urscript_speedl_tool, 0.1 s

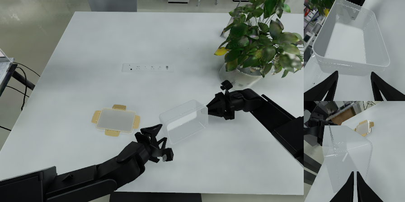R 208 486 226, -94 28 -17, -3 44 90, 5. L 37 492 140, 63 38 68, 32 67 -67, 55. Base. Camera 593, 0 87 49, 100 0 0

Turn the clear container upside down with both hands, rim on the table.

speedl(in_tool([-0.089, 0.038, 0.033, -0.12, -0.13, -0.45]), a=5) # right
rq_move(242) # right
speedl(in_tool([-0.039, 0.041, 0.028, 0.14, 0.18, 0.55]), a=5) # left
rq_move(114) # left
set_base([0.000, 0.000, 0.00])
